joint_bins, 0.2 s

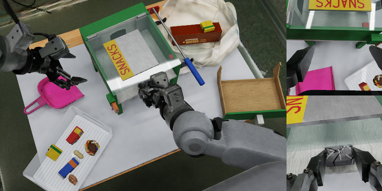R joints -51 52 -14 125 66 -32 63, 481 -108 125, 81 8 -59, 10 -99 1, 43. L joints -28 -45 62 -85 -48 28 55, 540 68 227, 6 -62 -78, -99 -11 0, 82. Camera 107 48 979, 36 -14 -92, -37 -93 0

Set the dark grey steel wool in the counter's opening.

139 120 114 126 136 140 132 97 127 128 129 128 127 128 128 242
